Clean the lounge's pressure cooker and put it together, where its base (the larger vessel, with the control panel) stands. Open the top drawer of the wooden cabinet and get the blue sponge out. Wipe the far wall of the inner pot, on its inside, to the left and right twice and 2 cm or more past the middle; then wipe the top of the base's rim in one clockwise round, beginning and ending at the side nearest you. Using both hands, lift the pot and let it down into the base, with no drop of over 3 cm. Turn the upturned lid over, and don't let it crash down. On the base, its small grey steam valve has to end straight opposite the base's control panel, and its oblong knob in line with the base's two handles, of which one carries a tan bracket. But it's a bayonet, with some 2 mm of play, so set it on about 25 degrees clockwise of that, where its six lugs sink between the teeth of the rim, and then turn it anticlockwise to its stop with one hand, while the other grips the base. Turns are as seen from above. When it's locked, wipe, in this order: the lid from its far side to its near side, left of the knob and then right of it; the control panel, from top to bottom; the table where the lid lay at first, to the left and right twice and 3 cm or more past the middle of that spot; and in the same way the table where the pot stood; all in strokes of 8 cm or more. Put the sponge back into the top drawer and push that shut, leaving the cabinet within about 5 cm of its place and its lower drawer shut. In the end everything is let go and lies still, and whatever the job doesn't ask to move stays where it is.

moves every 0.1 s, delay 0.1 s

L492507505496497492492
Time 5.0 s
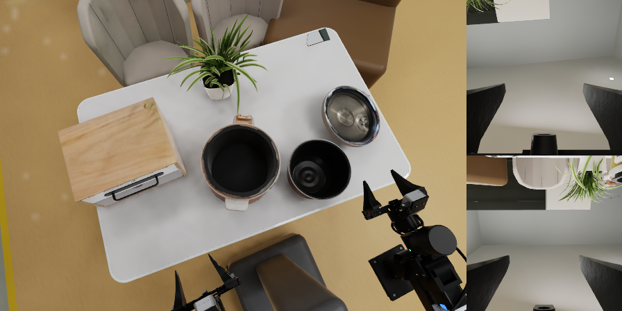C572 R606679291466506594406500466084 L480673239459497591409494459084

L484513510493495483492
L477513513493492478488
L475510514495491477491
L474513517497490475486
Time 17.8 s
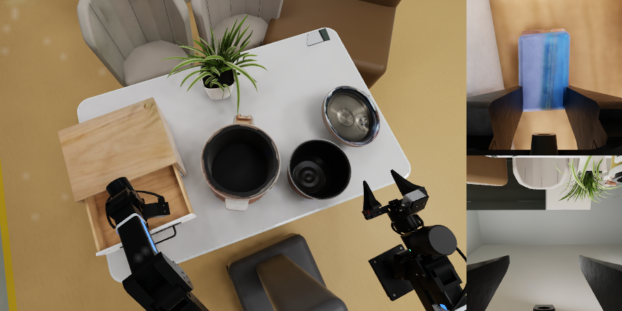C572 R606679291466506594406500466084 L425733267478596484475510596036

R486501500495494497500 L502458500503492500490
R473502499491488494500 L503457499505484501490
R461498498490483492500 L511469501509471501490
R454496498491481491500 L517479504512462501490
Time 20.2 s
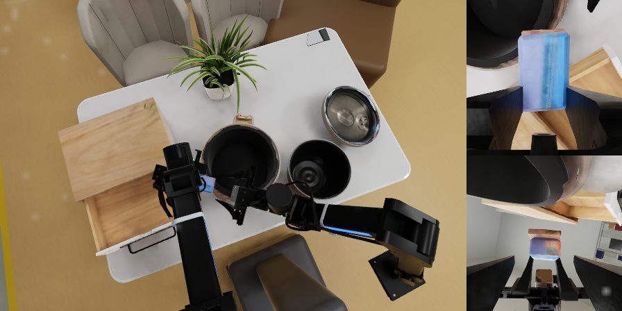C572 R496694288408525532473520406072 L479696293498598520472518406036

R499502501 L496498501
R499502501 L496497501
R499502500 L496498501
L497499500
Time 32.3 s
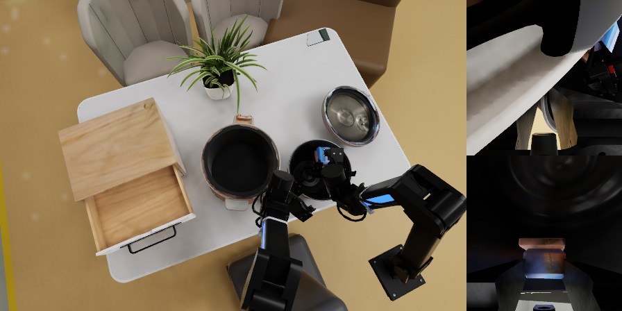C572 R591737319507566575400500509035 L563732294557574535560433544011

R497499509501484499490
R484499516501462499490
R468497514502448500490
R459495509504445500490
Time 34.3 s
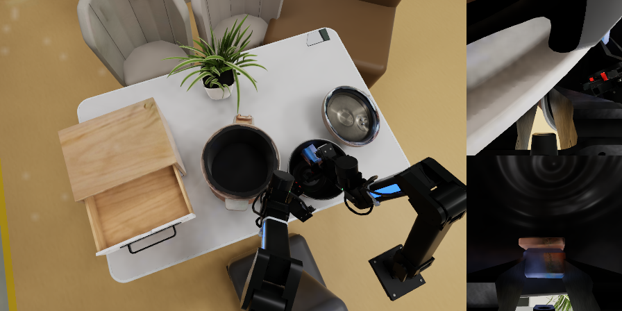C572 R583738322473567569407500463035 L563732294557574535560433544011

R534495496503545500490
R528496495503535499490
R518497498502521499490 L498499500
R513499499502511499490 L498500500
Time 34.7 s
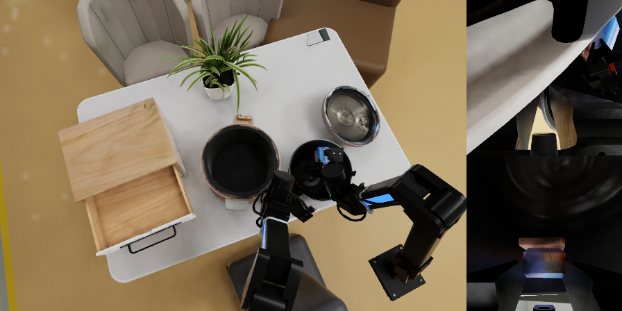C572 R591737319506566575400500508035 L564732293557574535560433544011

R502497499502493499490
R494494497502479498490
R484493496501468499490 L499500500500500501514
R477492495501462500490 L500499501501500501508
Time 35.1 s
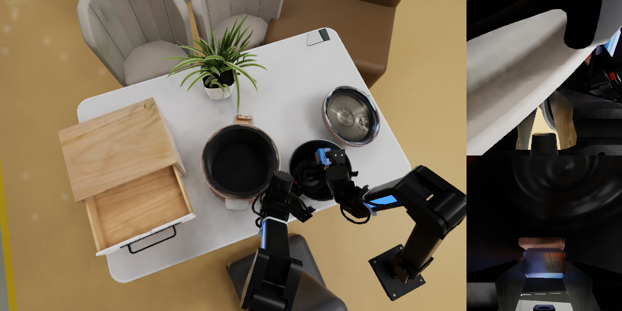C572 R590736318497566575400500496035 L563732293557574534560433545011

R486478494501462500490 L499499502501500501520
R495463494502463500490 L498499504502499501514
R497452491504467500490 L488487499502499501508
R495450484504469500490 L481473495503499501500
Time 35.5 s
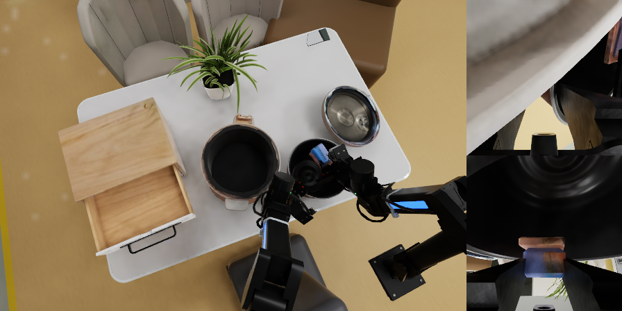C572 R586724318463563568412499453035 L564732291558575532560435546032

R474457477505476502490 L470459485499495501500
R455464474505481505490 L466452477495492501500
R444467473504483507490 L462450473498499500500
R444466477505486508490 L458453470501508499500
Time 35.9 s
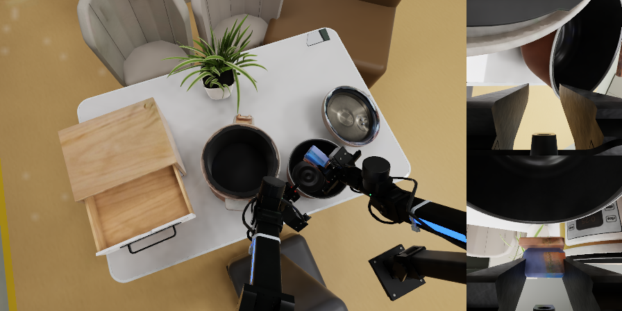C572 R574707310441556558431501428035 L552717284554577533559437551033

R442471476504486506490 L457455467503510498500
R441475476504487505490 L460454465503508497500
R440489475501488500490 L463452465503504498500
R441502473498488496490 L464451464503501500500
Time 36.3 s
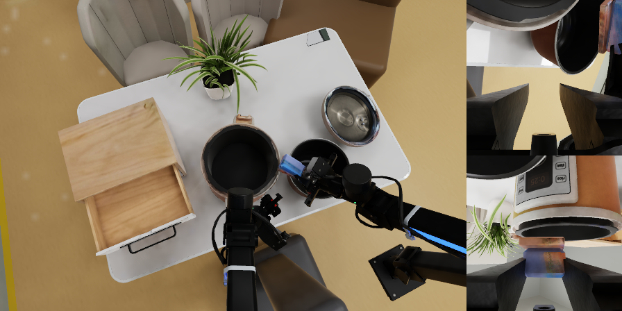C572 R550697301426548547447502415035 L535699273559575531560434545033

R455514477495492493490 L472459469503499501500
R468520481492495491490 L479467475502498501500
R485515491494499493490 L489481487
R495507497497500497490 L497491496
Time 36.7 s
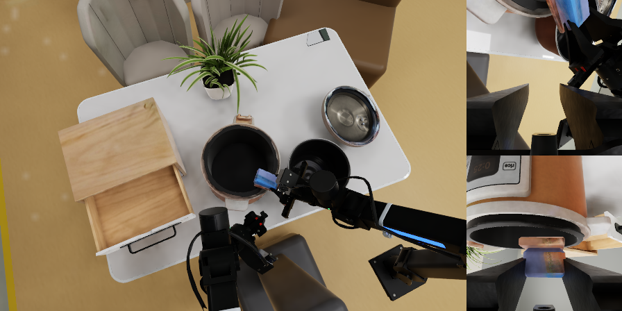C572 R533701292426557535457500410035 L524686262557575533560434545033

R500502502 L500496501
R499500502 L500496502
R499500502 L500496502
L500496502
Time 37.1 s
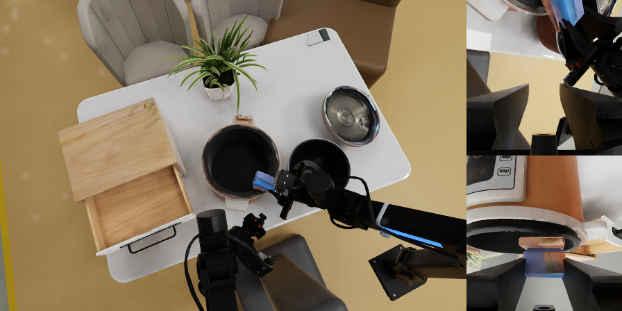C572 R533702292427559534457500410035 L523685261557575533560434546033

L500496502
L500497502
L500498502
hold
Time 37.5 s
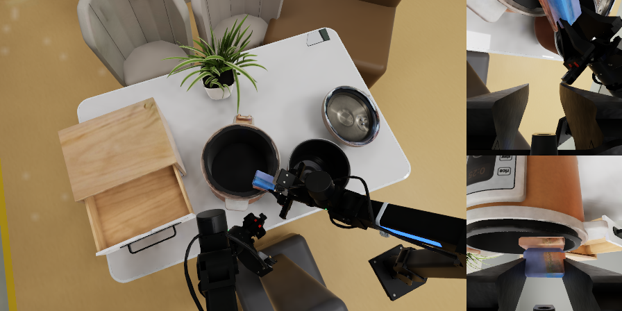C572 R533702292427559535457499410035 L523684261557575534560434545033

hold
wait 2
R500506500501500502490
R500512500502500504490
R501517498502500504490
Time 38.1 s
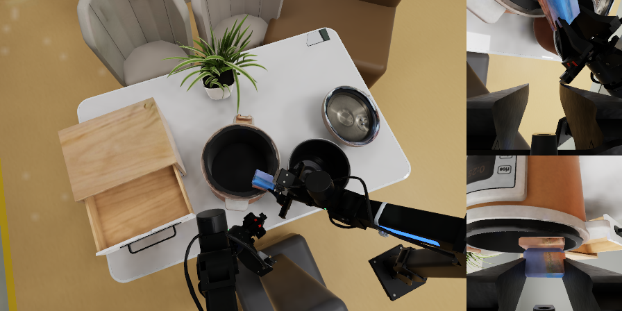C572 R533703292426557536457500410035 L523684262557574534560433545033

R501516498502500504490
R488508490501496503490
R476505482500492501490
R463505477499489499490
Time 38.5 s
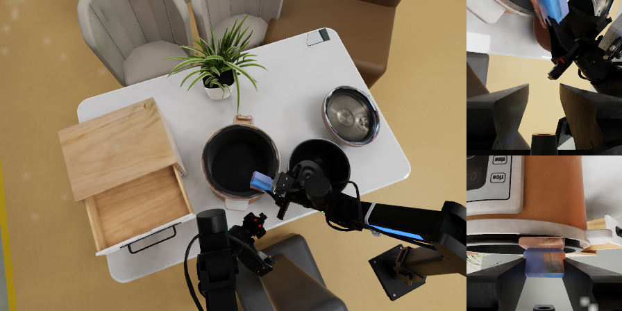C572 R530707291423552536458500409035 L523684262557574534560433545033

R457505477498488498490
R455507485498489498490
R455509491498491497490
R456508503499495497490
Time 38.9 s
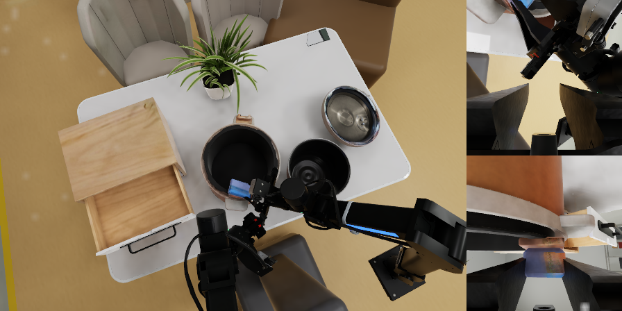C572 R512706287418551526470499405035 L523684262557574534560433545033

R458508510499498497490
R463509521499501496490
R467509527499503496490
R476511536499505496490
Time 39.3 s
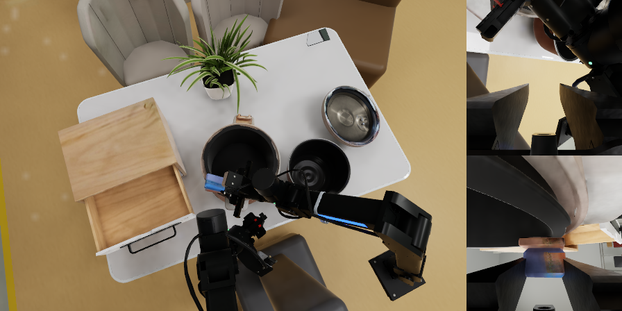C572 R494706294417550524472499404035 L523684262557574534560433545033

R482512542499507496490
R491512547499509496490
R497511547498509496490
R507511548499510497490
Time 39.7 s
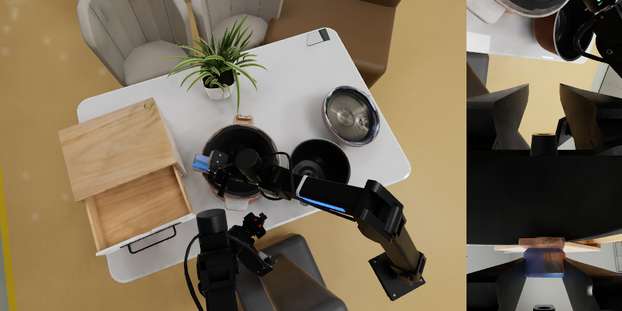C572 R486706311419550530465499407035 L523684262557574534560433545033

R516512548499511498490
R526513545502512500490
R533512541505512502490
R541511533511512502490
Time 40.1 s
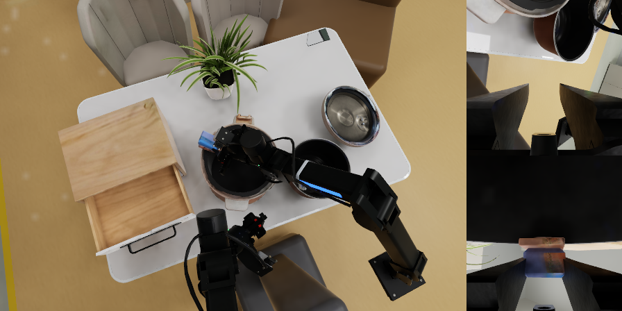C572 R491706328422547542453500412035 L523684262557574534560433545033

R548509528515513501490
R552509520517513496490
R556507514517514491490
R557506505507513486490
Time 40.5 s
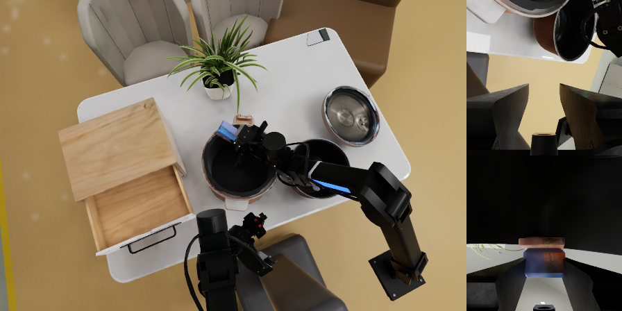C572 R508707336428536559442515420035 L523684262557574534560433545033

R557506499497512485490
R554506489487509490490
R553508481481507495490
R546511470481503500490
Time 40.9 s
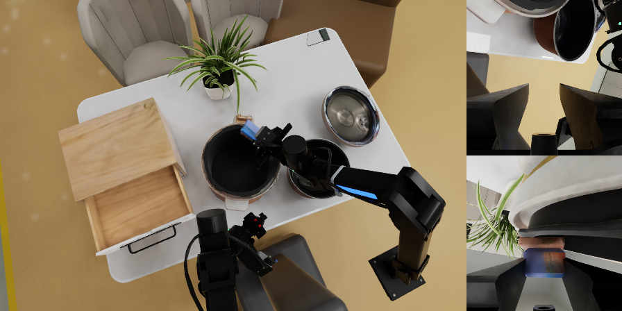C572 R528706334440546565435519427035 L523684262557574534560433545033

R538511461483499504490
R526510453488496504490
R521509451492495503490
R509509446495490501490
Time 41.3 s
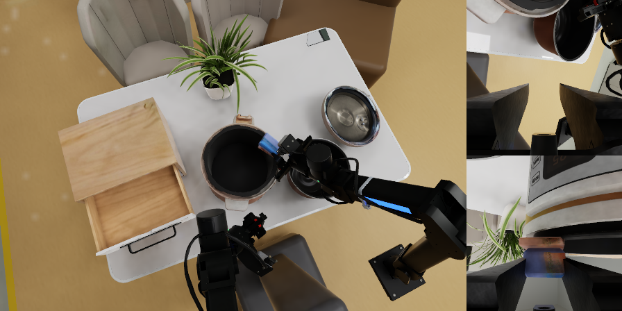C572 R540706320437552558434503425035 L523684262557574534560433545033

R499509442496486500490
R488508444497484499490
R481507446498483498490
R472506452499483498490
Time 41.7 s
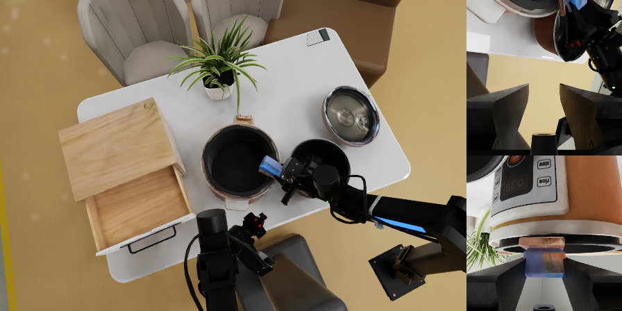C572 R538707301428552546446500416035 L523684262557574534560433545033

R467506457499483498490
R461506466498484498490
R457506473498486498490
R459507481498489497490
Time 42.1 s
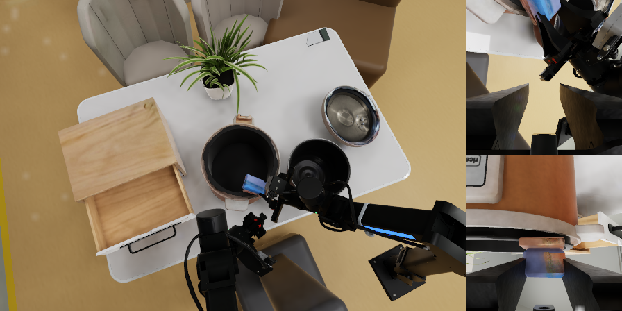C572 R523706289420551532463500407035 L523684262557574534560433545033

R464509487498492497490
R482495492499495497490
R497480494500496498490
R519472501503490502490
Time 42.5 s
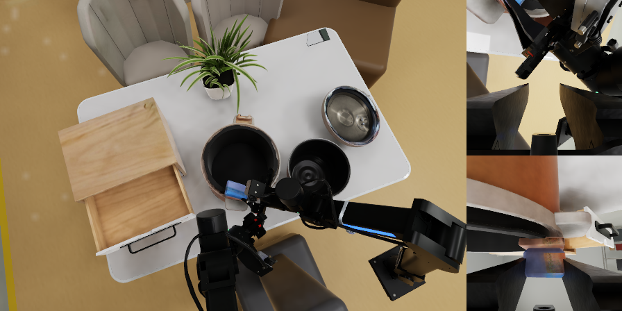C572 R512705286419553524471499404035 L523684262557574534560433545033

R534470506505483507490
R553488510502484505490
R562502512498488502490
R564509509495492501490
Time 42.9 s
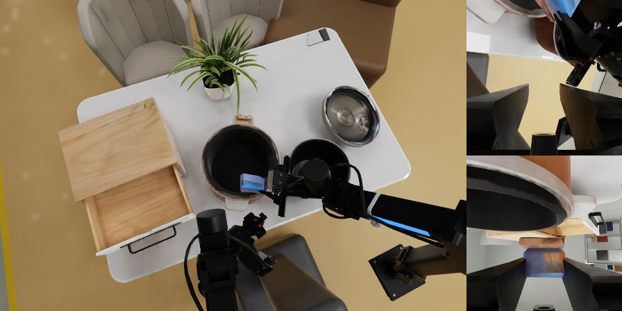C572 R526696291412546514484500401035 L523684262557574534560433545033

R564510509495496501490
R563510509495499502490
R563510509495502503490
R563510509496505504490
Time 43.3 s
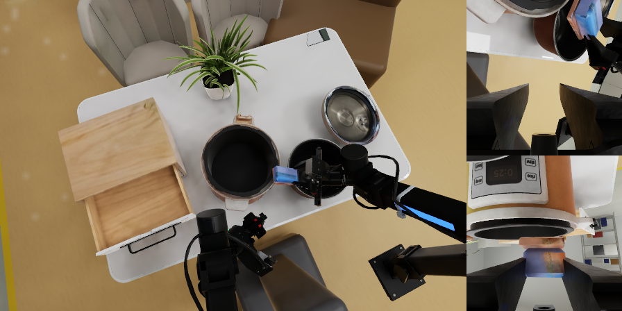C572 R552699297411544511484494401035 L523684262557574534560433545033

R562510509497507504490
R562510509498509505490
R562510509498510506490
R561511509499511506490
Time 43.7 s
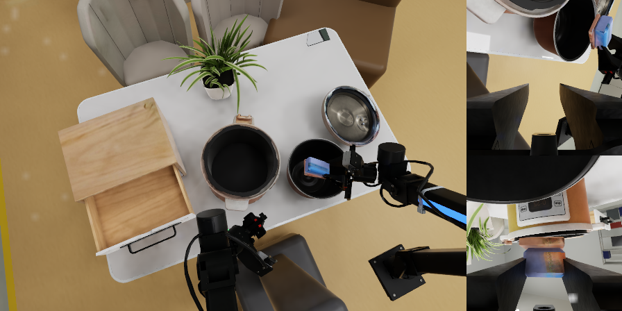C572 R578703303411540523470489405035 L523684262557574534560433545033

R560514508500512506490
R559518506501513506490
R558519506502513505490
R556523506502512502490
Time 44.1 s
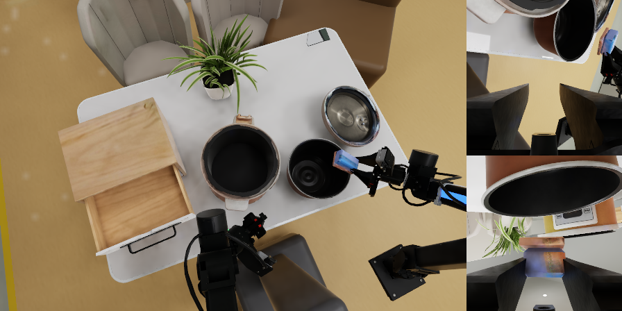C572 R603709308416534542452487413035 L523684262557574534560433545033

R555525507503511501490
R552532506503509498490
R548537506502508496490
R541544506500505492490
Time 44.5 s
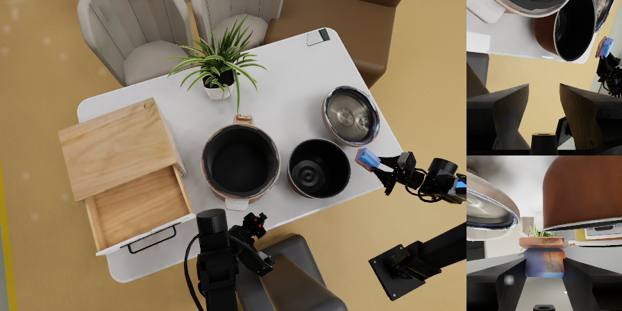C572 R626721312425534556438491422035 L523684262557574534560433545033

R537551506499503490490
R527557506496500489490
R518561507494498489490
R507552506495497493490
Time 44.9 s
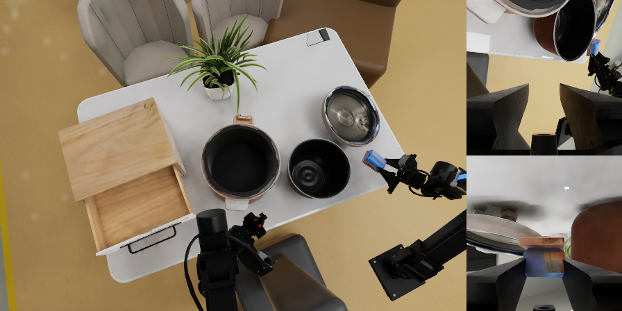C572 R641741316433545559434498425035 L523684262557574534560433545033

R499542504495497496490
R495532501497497499490
R495526498
R496515495498499501537
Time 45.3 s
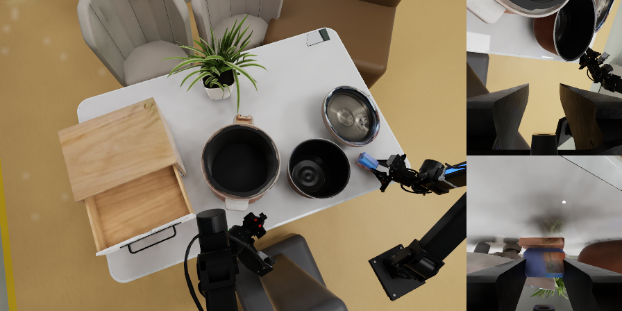C572 R643757319434552555436500423035 L523684262557574534560433545033

R495505495498500501537
R495500496499500501530
R495501495498499502510
R495500495498499502500
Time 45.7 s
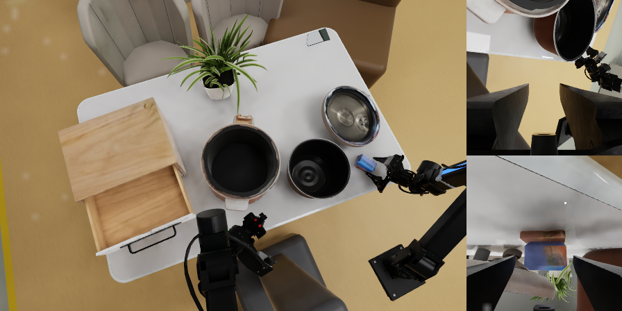C572 R643759319435552555436501423070 L523684262557574534560433545033

R494500494498499502500
R495500495
R497500497
R498500499
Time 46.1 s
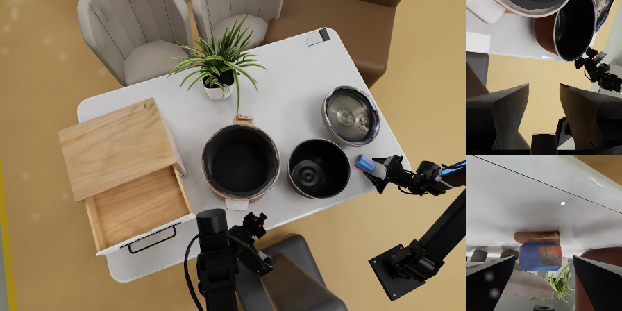C572 R642759318434552554436499423070 L523684262557574534560433545033

hold
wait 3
R506486495 L507508506499502502500
R513473489 L513517513498503503500
R512461489494504497500 L521528524497503505500
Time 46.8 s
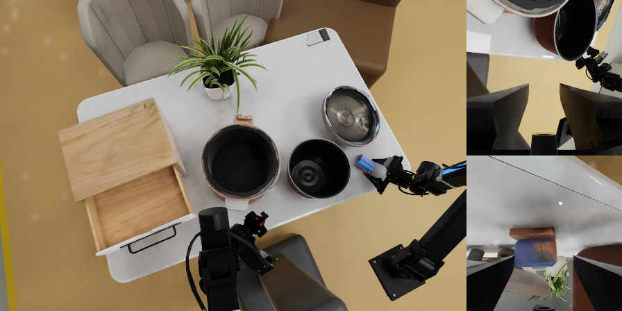C572 R642757316433552553437498422070 L525686263557575532561434544033

R506457490488507493500 L526534531497503507500
R484455499483508489500 L529538535498502508500
R467454505481510488500 L530539536499501508500
R457453509485513489489 L530539536500499508500
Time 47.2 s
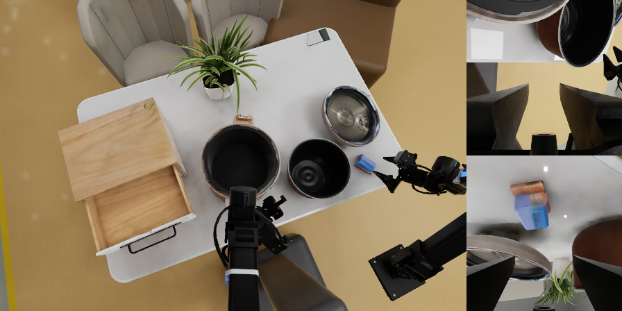C572 R640739314442565549432494427070 L537699273553581525570442542033

R458454508489517491489 L531539536501498508500
R454462506492520494475 L531538535502496509500
R449469505494521496480 L531537534502494509500
R456488503497517494481 L525530528503494507500
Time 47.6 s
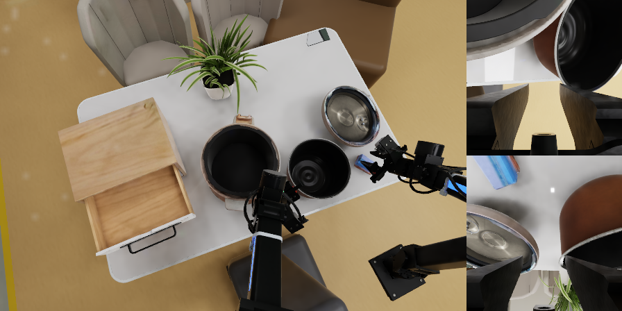C572 R619722316457577547421493439047 L551715286544586526575449542033

R466501503499512491490 L518524522503495505500
R486503504500508492495 L508513513502497503500
R499498507502506496500 L502506506
R506497508503504498500 L498502503
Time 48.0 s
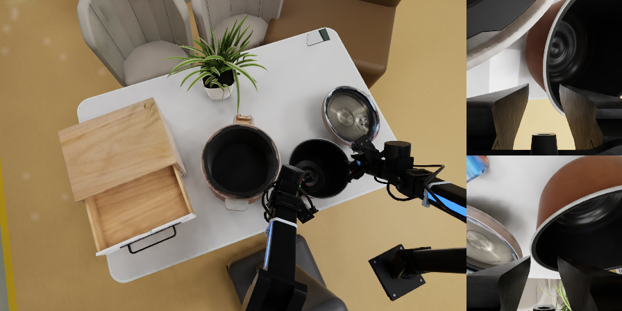C572 R607722315468582546415496447032 L558722292538588530577452543033

R504496508503503499500 L498502502
R504496507503502499500 L498502501
R504496507503502499500 L498503501
R503497505502502499500 L498502501
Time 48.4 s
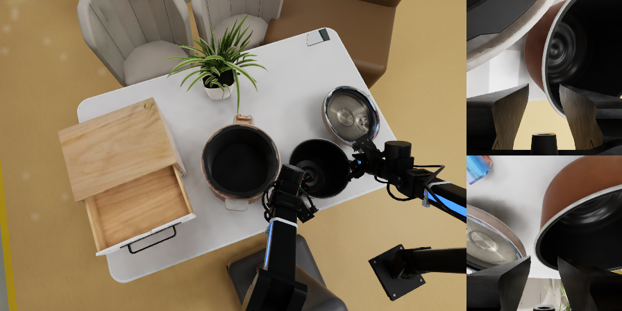C572 R607722316469582548414498449032 L558722292538588530577452543033

R502498504
R501498502
R500498502
R500498502
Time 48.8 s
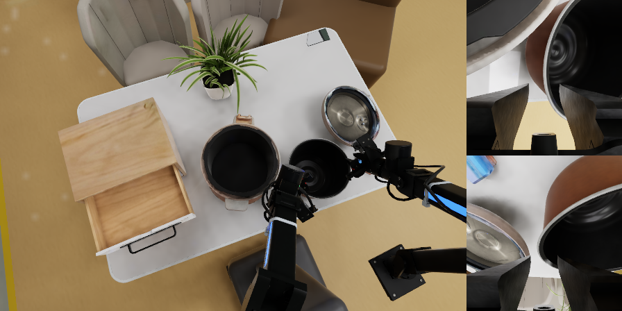C572 R608722317470582549413499450032 L558723293537588530577452543033

R500498502
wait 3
R496509506 L504510504
R493518512 L508520507
R490523515 L511525509
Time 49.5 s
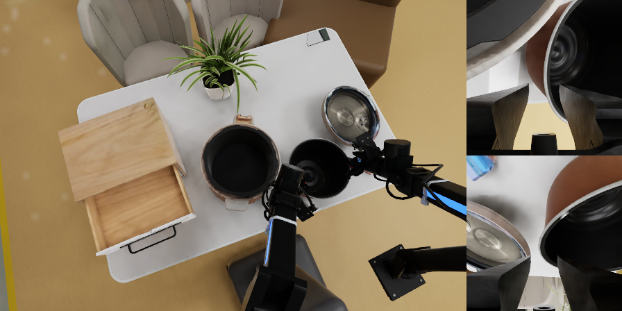C572 R607723319471582549413499450032 L558725294537588530576453544033

R490523517 L513523510
R494513511501500500467 L509512508501500499467
R498505504501500500467 L504503503501500499467
R499501501500500500482 L501499501500500500481
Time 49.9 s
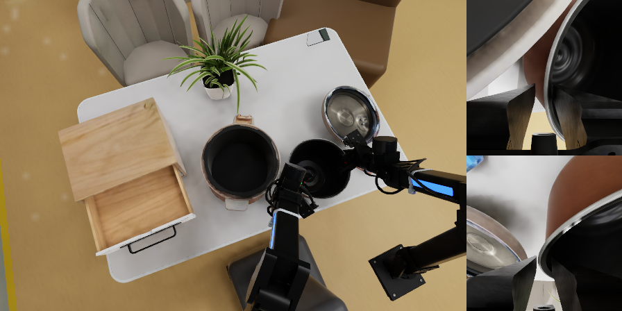C572 R605730323471582550413499450014 L562733296538588530576452544015

R499502500500500500489 L499500499500500501490
R499502500500500500489 L499500499500500500490
R499502500500500500489 L500500499500500500490
L500500499
hold
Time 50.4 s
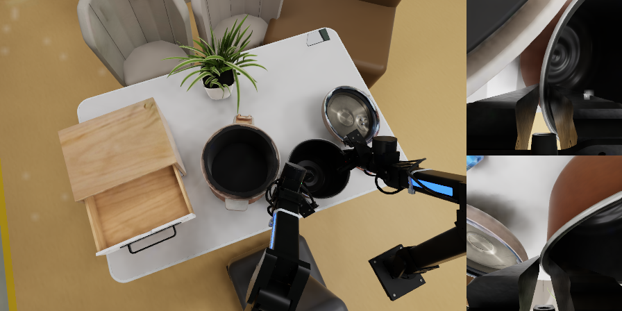C572 R605730324471582550413499450011 L562733296538587531576452544011

hold
hold
R501502499
R501501499
R501501498
R501501498
R501501498
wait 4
R501486499 L501485500
